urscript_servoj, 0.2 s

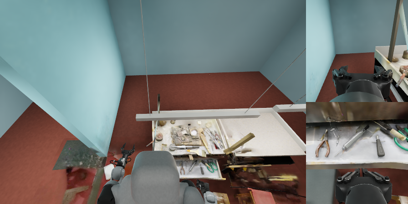R joints 66 -67 -128 89 22 -12 -19, 152 -474 -186, 54 0 -84, -1 -100 0, 9. L joints 98 -73 -35 -129 -12 18 2, 419 216 165, 95 -15 -26, -16 -99 1, 89. Camera -40 -42 1300, 66 1 -75, -1 -100 -3
servoj([1.1461, -1.1708, -2.2344, 1.5556, 0.3905, -0.2115, -0.3292]) # right
rq_move(228) # right
servoj([1.7064, -1.2797, -0.6088, -2.2544, -0.2178, 0.3063, 0.0417]) # left
rq_move(0) # left

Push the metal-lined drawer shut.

servoj([1.1879, -1.1589, -2.2399, 1.5662, 0.3911, -0.2256, -0.3215]) # right
